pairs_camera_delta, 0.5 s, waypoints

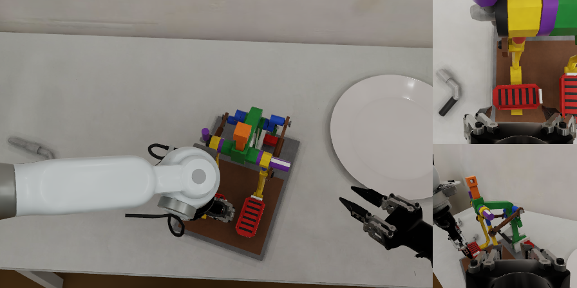R 237 92 917, -67 -43 60, 73 -54 43, 34. L -28 134 1064, 5 26 97, 95 28 -12, 89. Camera 1092, 0 -42 -91

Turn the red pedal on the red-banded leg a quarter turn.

R: rotation rx=-0.1 ry=+0.0 rz=+0.1 grip=+1 | L: position x=-7 y=-1 z=-35 rotation rx=+5.2 ry=+4.6 rz=+7.9 grip=+1
